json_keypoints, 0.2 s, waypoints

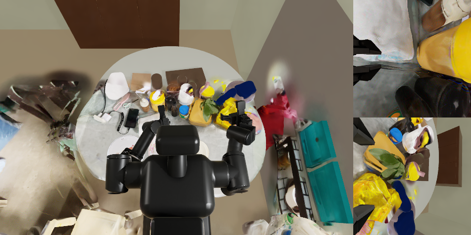R 457 -333 258, 77 22 -59, 25 -97 -4, 107. L 500 93 34, 50 8 -86, 17 -99 1, 22. Camera -171 5 1330, 48 -1 -87, -1 -100 0
{"right": {"points": [364.5, -359.7, 329.3, 441.6, -271.8, 260.5, 473.1, -394.3, 255.7]}, "left": {"points": [440.5, 82.9, 137.8, 503.6, 72.1, 34.2, 496.5, 113.2, 34.0]}}

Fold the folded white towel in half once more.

{"left": {"points": [440.2, 83.7, 132.1, 503.0, 73.6, 28.4, 496.1, 113.6, 28.2]}}
